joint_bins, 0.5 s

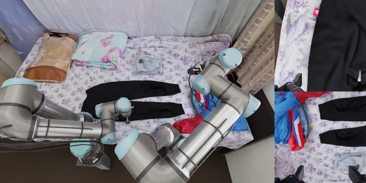R joints 44 -127 110 -94 -69 -42, 373 -357 422, 49 0 -87, 0 100 0, 88. L joints 13 -110 145 -128 -76 1, 259 64 82, 25 2 -97, 95 21 25, 88. Camera -190 -33 1071, 55 3 -83, 4 -100 -1

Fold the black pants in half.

128 128 128 128 128 128 255 128 127 128 128 128 127 255
